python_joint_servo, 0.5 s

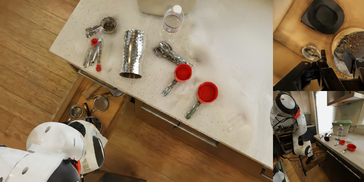R joints 5 37 -10 -150 -35 190 100, 365 12 -256, 0 -1 -100, 93 37 0, 32. Camera 384 -175 884, 19 4 -98, 23 -97 1
arm.servo_j([0.087, 0.651, -0.166, -2.616, -0.617, 3.309, 1.747])
arm.gripper.move(0.032)

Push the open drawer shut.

arm.servo_j([-0.137, 0.341, 0.084, -2.747, -0.624, 3.095, 1.651])
